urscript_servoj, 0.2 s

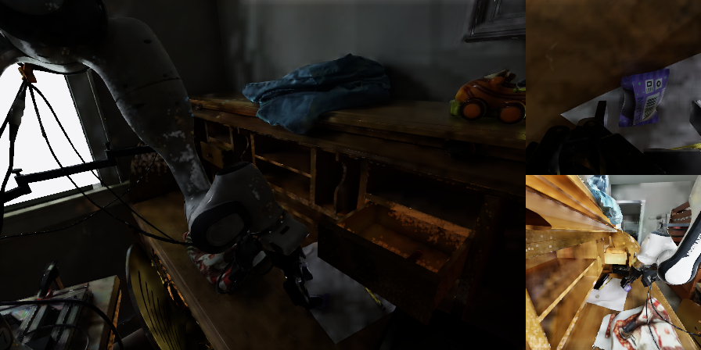R joints 33 35 -27 -135 9 188 31, 585 -1 36, 37 -19 -91, 45 89 0, 72. Camera 369 -393 521, 28 88 -39, 94 -33 -7
servoj([0.5688, 0.6135, -0.4642, -2.3553, 0.1587, 3.2835, 0.5442])
rq_move(34)

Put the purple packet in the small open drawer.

servoj([0.5450, 0.6450, -0.4450, -2.3321, 0.1692, 3.2778, 0.5580])
rq_move(35)
